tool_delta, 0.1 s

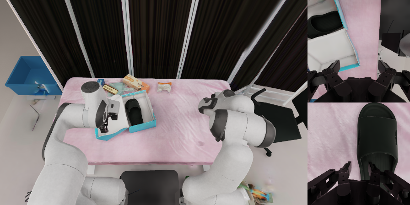R 452 1112 633, 3 98 18, 99 0 -13, 39. L -228 865 422, 0 100 2, -1 2 -100, 85. Camera 1171, 2 84 54, 100 -2 0

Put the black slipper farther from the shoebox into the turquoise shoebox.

R509500518501500500501
